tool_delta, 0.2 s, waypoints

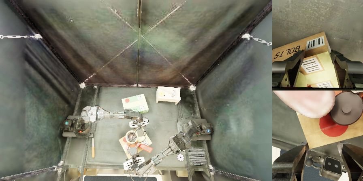R -31 1063 -65, -25 93 29, 95 18 24, 52. L 33 1051 167, 6 97 -24, 98 -2 18, 54. Camera 1137, 1 90 44, 100 -1 0

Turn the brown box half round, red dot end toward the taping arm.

R499522491495504480499 L506474503497500479501
